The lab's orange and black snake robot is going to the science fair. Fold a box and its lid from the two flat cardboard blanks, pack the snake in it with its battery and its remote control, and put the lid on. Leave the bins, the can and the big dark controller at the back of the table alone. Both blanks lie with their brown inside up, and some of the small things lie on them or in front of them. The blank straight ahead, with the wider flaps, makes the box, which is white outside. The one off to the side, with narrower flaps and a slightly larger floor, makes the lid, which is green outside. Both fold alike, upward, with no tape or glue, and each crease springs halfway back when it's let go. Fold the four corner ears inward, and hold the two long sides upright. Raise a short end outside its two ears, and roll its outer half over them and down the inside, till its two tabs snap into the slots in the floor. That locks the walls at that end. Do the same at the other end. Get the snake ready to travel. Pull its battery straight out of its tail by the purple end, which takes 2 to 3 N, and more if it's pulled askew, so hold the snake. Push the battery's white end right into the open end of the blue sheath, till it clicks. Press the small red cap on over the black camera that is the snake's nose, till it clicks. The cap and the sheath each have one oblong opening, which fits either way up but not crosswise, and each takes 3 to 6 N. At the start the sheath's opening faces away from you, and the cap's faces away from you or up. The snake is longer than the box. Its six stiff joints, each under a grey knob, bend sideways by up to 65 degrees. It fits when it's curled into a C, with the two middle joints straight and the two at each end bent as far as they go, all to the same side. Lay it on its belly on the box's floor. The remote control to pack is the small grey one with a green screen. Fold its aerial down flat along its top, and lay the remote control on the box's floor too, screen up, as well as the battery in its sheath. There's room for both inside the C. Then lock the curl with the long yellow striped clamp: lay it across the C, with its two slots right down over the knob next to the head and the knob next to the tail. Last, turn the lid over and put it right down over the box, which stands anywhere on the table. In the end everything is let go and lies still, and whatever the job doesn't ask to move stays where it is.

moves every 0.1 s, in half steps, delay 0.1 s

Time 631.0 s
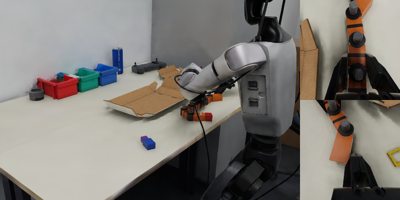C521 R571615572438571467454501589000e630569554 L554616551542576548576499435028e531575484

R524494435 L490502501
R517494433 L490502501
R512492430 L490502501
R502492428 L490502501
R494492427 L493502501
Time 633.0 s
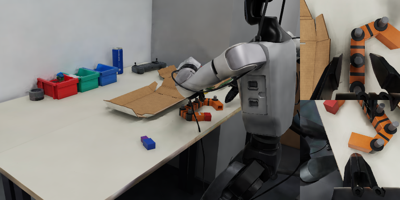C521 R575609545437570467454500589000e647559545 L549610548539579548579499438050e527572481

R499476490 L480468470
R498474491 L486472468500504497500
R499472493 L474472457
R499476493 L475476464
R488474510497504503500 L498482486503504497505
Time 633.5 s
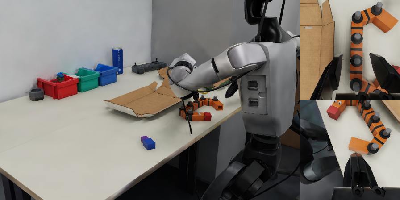C521 R575604545437570467454500589000e647556546 L541606539537581546579499439050e522569475

R478468526496506501500 L513488503503504497505
R469466547496508501514 L505490503
R468474555494510500508 L504492505
R471482553493512501500 L505490506
R487496532492510496500 L504492505
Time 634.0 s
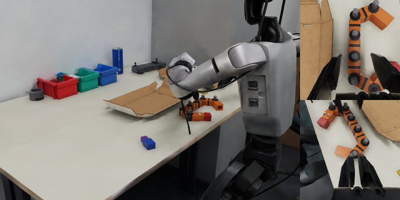C521 R568596554434569470457498590007e643555550 L541605537538580546579498438054e522569473

R492498525493508498511 L503494503
R491496523496506498511 L501496502
R487492524496504498507
R490494522496504498500
R493498516496504498500
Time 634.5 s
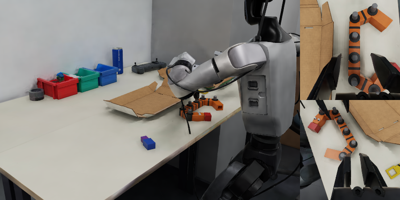C521 R565594561433569472461499592017e639555554 L542604538539580547578498438054e522569473

R496500514496504498500
R493498511
R492496512
R492496512496504501500
R495500509
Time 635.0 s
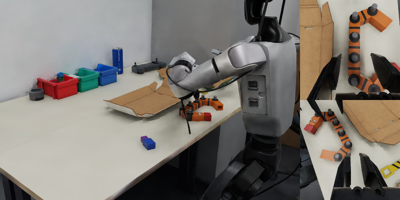C521 R563593564433569472462500593017e636555555 L542604538539580547578498438054e522569473

R498502504497502500512
R498500501498500501512
R498500501498500501507
hold
hold
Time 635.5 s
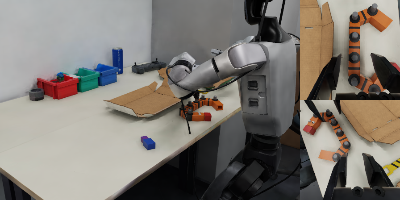C521 R563593565433569472463502593029e636556556 L541604538539580547578498438054e522569473

hold
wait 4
L507526512497500503500
L516554523494500505500
L511552519494500505500
L502552512495498507500
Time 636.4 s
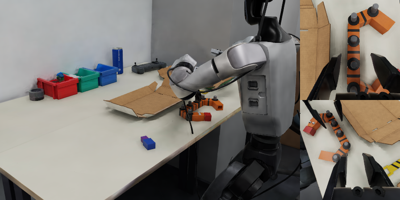C521 R563593565432568472463502593029e636556556 L544608541539580545578498437054e523570476

L502556509495498507500
L506544508
L498524501
L497512497498500501460
L500508497498500501460
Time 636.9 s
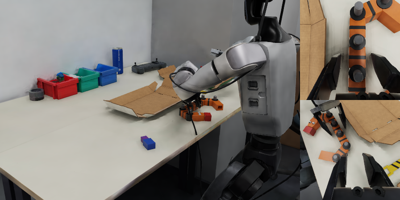C521 R563593565432568472463502593029e636556556 L545615543537582544578499438047e526573478

L500508497498500501460
L499508496498500501474
L499508496498500501473
L500508497498500501473
L500508497
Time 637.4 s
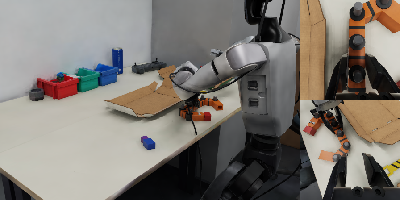C521 R563593565432568472463502593029e636556556 L545615543537582544578499437028e526572478

L499508496
L498466494498498501490
L495422491497496500490
L480418473499488498490
L472430461505484496490
L473458455502482496490
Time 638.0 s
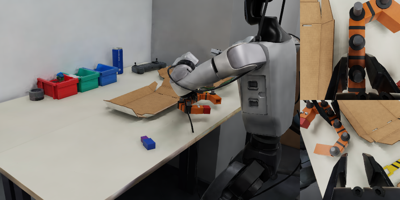C521 R563593565432568472463502593029e636556556 L541607539532584544581499442028e523569476

L470468455503480497490
L464472451506480498490
L452478443504476499490
L472478466506486498490
L474478469506486498490
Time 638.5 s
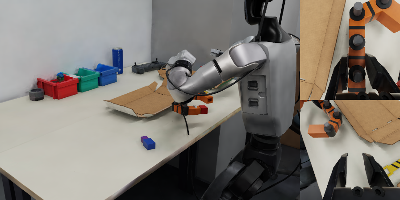C521 R563593565432568472463502593029e636556556 L532603527524584549591498458028e521569463

L465478459506482498490
L450480443503474500490
L469480466504484499490
L471480469507486499490
L462482458504482499490
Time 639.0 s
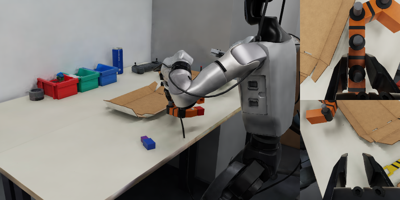C521 R563593565432568472463502593029e636556556 L523601517517583553596498472028e522568452

L450480443503476500490
L467478467506484500490
L467478467507484499490
L461480460506482500490e514478454
L447480443504476502490e517472446
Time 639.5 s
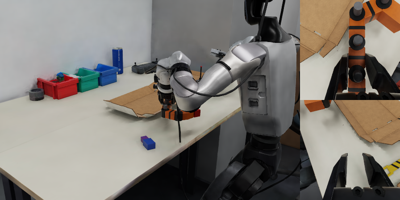C521 R563593565432568472463502593029e636556556 L515600506509584554599498487028e524567443

L465480467506484500490
L463480471508482501490
L455482462507478502490
L445484447503474500490
L439480452504472502490
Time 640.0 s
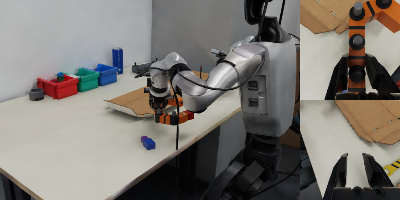C521 R563593565432568472463502593029e636556556 L506599495499584555600498505028e528564435

L433482452505470503490
L443486457504472502490
L438488458504470505490
L431490456504466505490
L444492464501472504490
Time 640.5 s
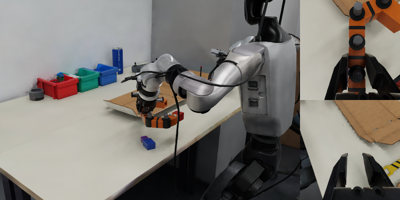C521 R563593565432568472463502593029e636556556 L493598485486583554596497529028e530562432

L439496465501468504490
L432498466501464502490
L446496473500472503490
L443500469500470503490
L439506468501464502490
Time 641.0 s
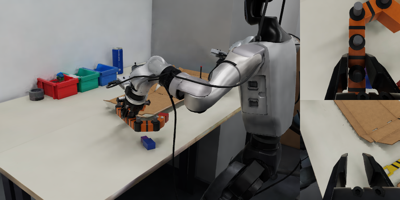C521 R563593565432568472463502593029e636556556 L482599479475583550587498548028e528563434

L420504460500456503490
L419506456498454501490
L420508452498454501490
L422512451498454501490
L430516457497460503490
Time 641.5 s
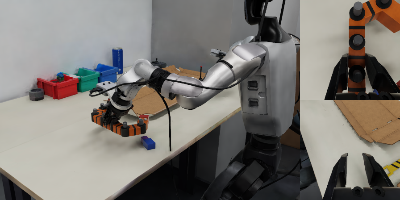C521 R563593565432568472463502593029e636556556 L466602473460583540567497574028e524564441

L439522462497466503490
L460532471497478503490
L474534478498488504490
L481526487500496506490
L483514496500498506490
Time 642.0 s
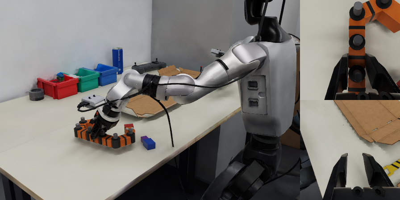C521 R563593565432568472463502593029e636556556 L457611467454584530551497586028e521565448

L486510499500500506490
L488504502500502506490
L488502502501502507490
L490502501500502506490
L493506501
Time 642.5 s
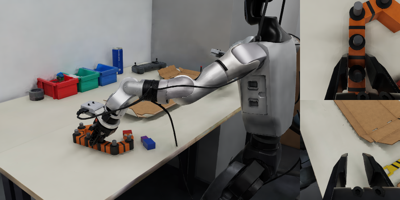C521 R563593565432568472463502593029e636556556 L456615467453583529551498586028e521566450

L496510498
L497508497
L502508499
L504508499
L504508499
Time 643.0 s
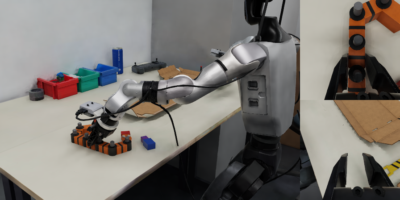C521 R563593565432568472463502593029e636556556 L455615467451582530551499586028e521566451

L506508498
L506508498
L506508498
L506508498
L506508498
L506508498
L504508499
L504508499499500498523
L506508498499500498523
L504506499499502498519
L496492498
L497494500
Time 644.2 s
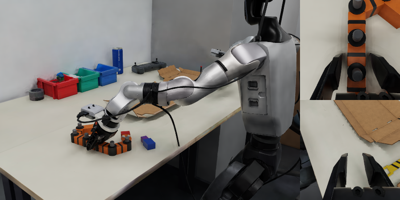C521 R563593565432568472463502593029e636556556 L456617467452583529551499586050e521567451

L497494500
L496494501
L500452500
L501408502
L520402527505502506500
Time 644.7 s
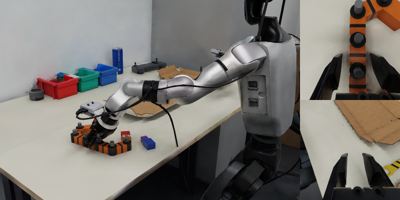C521 R563593565432568472463502593029e636556556 L455612466451582529551500586050e521567450

L540426550509504508500
L551456570514506514500
L552472574517506517500
L552482568517504520500
L530480542511500517500
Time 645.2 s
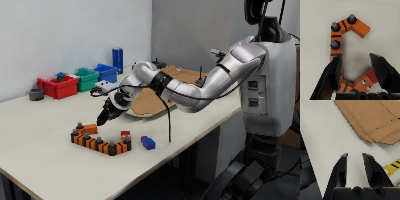C521 R563593565432568472463502593029e636556556 L464601478446576536555499584050e526572446

L531482540511500517500
L536490546511502517500
L550494560514504517500
L532490538509502514500
L533492540507502515506
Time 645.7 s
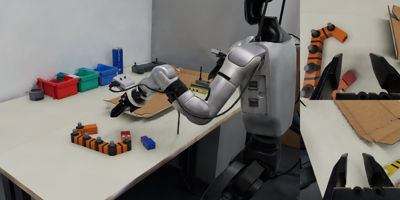C521 R563593565432568472463502593029e636556556 L473599490439565545557497582050e533583450

L539496546509502516506
L549498558513504518500e546534511
L532492541509502516500e531520500
L532494541507504512500
L532496541508504509500
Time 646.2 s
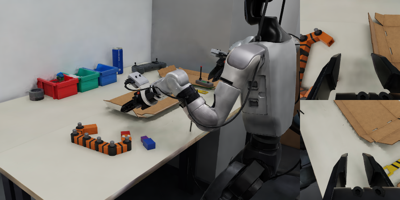C521 R563593565432568472463502593029e636556556 L480598500433555550559499581055e540589453

L531500537508504509500
L524500529506504508500
L518500521504502507500
L515500518504502505500
L516502516504500505500
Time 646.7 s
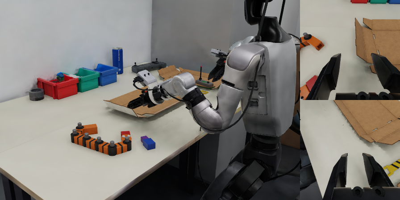C521 R563593565432568472463502593029e636556556 L486598507431548554561498579055e545591454

L514502514
L514502514503500503500
L514502514503502503500
L512502511
L509502505501500502505
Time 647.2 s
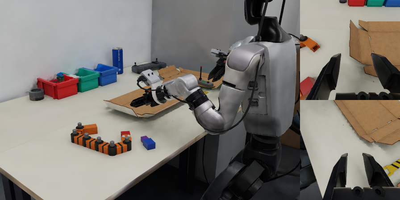C521 R563593565432568472463502593029e636556556 L488597510431545556562498578055e547592455

L506502500500500500505
L504504499
L504504499
L504504499
L503504500
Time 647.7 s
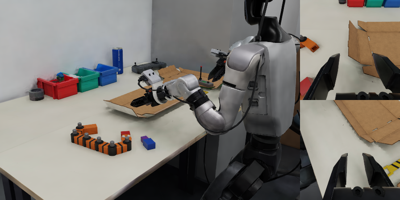C521 R563593565432568472463502593029e636556556 L488597510430545556562498578060e547592455

L503504500
hold
hold
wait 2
L483520514495500494500
L468540527488498486500
